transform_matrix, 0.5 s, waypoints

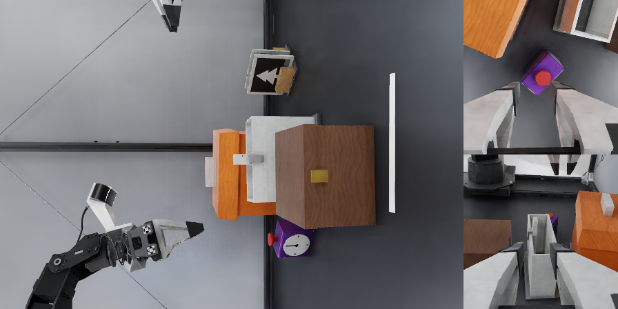R 185 -187 226, 2 100 -7, 100 -2 7, 20. L 240 140 194, 6 -23 -97, -95 -31 1, 24. Camera -297 11 227, 98 1 -17, -17 0 -98
right matrix: -0.072 0.997 0.021 0.185 0.069 -0.016 0.997 -0.187 0.995 0.074 -0.068 0.226; gripper: 0.020
left matrix: 0.306 -0.950 0.063 0.240 -0.921 -0.312 -0.234 0.140 0.242 0.014 -0.970 0.194; gripper: 0.024

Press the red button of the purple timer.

right matrix: -0.073 0.997 0.021 0.185 0.069 -0.016 0.997 -0.187 0.995 0.074 -0.068 0.226
left matrix: 0.365 -0.927 0.084 0.223 -0.903 -0.374 -0.209 0.157 0.226 0.000 -0.974 0.140
